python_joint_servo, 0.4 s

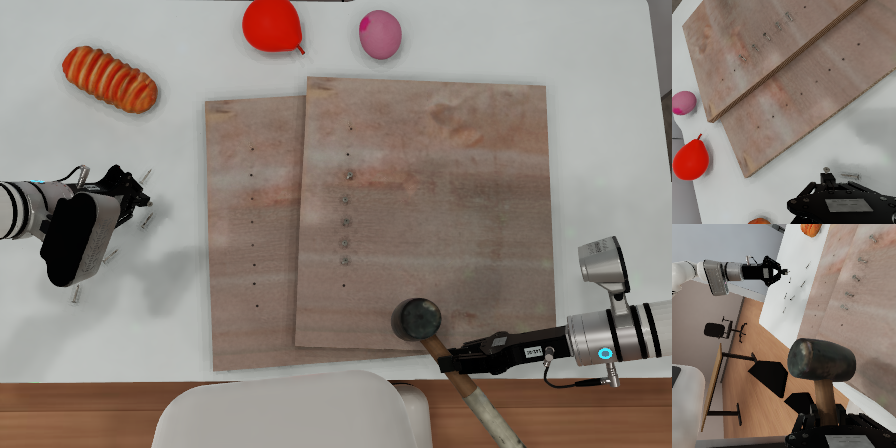R joints 12 78 40 53 -37 80 -67, 147 -172 121, -14 89 -44, 32 -39 -87, 24. L joints -26 -71 138 83 91 36 -78, 360 215 80, 28 -41 -87, -78 43 -45, 1. Camera 144 -11 881, 22 -3 -98, -2 -100 3
right.servo_j([0.217, 1.353, 0.704, 0.921, -0.642, 1.397, -1.166])
right.gripper.move(0.024)
left.servo_j([-0.450, -1.231, 2.401, 1.455, 1.583, 0.632, -1.362])
left.gripper.move(0.001)

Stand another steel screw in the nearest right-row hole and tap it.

right.gripper.move(0.000)
left.servo_j([-0.218, -1.473, 2.245, 1.350, 1.161, 0.736, -1.001])
left.gripper.move(0.000)
